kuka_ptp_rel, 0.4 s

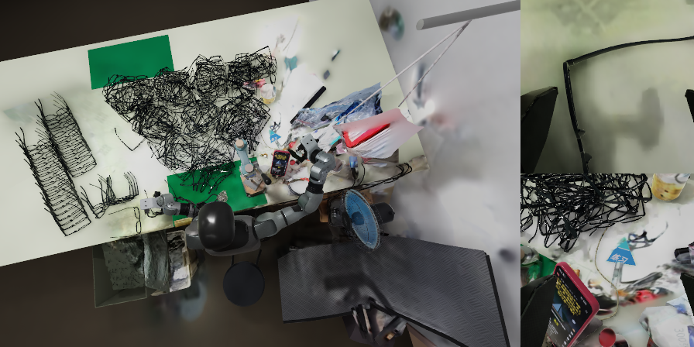R joints -39 -80 -20 23 21 49 84, 312 -336 266, 68 43 -59, 51 -86 -3, 82. L joints -46 3 69 -22 -16 71 57, 184 403 48, 1 67 -74, 100 -1 0, 82. Camera 77 -130 1133, 16 -3 -99, -18 -98 0

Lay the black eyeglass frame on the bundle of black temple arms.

L: PTP_REL {A1 -6.86, A2 -3.77, A3 -1.05, A4 2.88, A5 -0.46, A6 -0.55, A7 16.19}
